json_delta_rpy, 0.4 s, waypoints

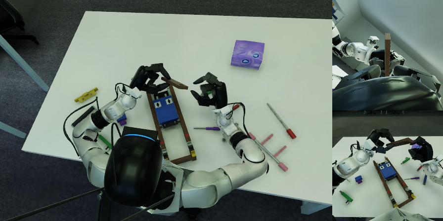R 325 -71 212, -15 89 42, 77 -16 62, 20, tips -28 72 128, -28 100 122, -56 44 53. L 329 12 226, 3 -98 -20, 75 -11 65, 9, tips 21 75 120, 26 95 121, 53 40 49. Camera -98 -164 902, 42 21 -88, 20 -97 -14

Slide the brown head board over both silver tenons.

{"right": {"position": {"x": -1.3, "y": -43.7, "z": -13.2}, "rotation": {"roll": -19.5, "pitch": 6.2, "yaw": -7.1}, "grip": 0.29, "thumb": {"thumb_x": 0.0, "thumb_y": 0.2, "thumb_z": -0.1}, "index": {"index_x": 0.1, "index_y": -0.4, "index_z": -0.1}}, "left": {"position": {"x": 59.7, "y": 26.0, "z": -26.9}, "rotation": {"roll": 10.8, "pitch": 1.1, "yaw": 11.6}, "grip": 0.00, "index": {"index_x": 0.0, "index_y": 0.1, "index_z": 0.0}}}
